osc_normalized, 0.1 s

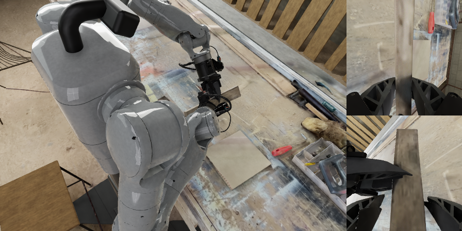R 369 -17 121, 68 49 -54, -6 -70 -71, 64. L 407 -14 122, -6 -70 -71, -6 -71 70, 20. Camera -105 -416 840, 36 49 -79, 81 -59 1

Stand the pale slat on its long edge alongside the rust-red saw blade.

[0.001, -0.002, 0.002, -0.003, -0.012, -0.009, -0.84, -0.003, -0.001, -0.001, 0.000, 0.000, 0.000, 1.00]
